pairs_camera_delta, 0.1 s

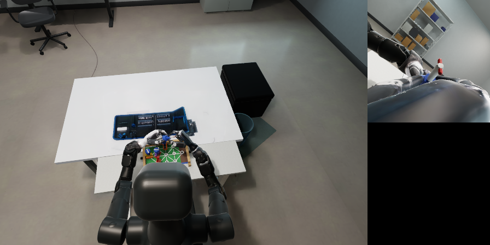R -88 87 1107, -99 5 -12, -3 -99 -14, 12, tips -33 90 167, -35 130 176, -33 94 115, -52 94 112, -70 99 108. L -107 92 1130, 87 10 -49, 38 -77 52, 30, tips 3 88 164, 5 142 177, 14 99 111, 32 102 111, 50 107 111. Camera 1237, 2 -57 -82

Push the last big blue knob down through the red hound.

R: grip=-7 thumb thumb_x=+0 thumb_y=+0 thumb_z=+0 index index_x=+0 index_y=+0 index_z=+0 | L: grip=-9 little little_x=+0 little_y=+0 little_z=+0
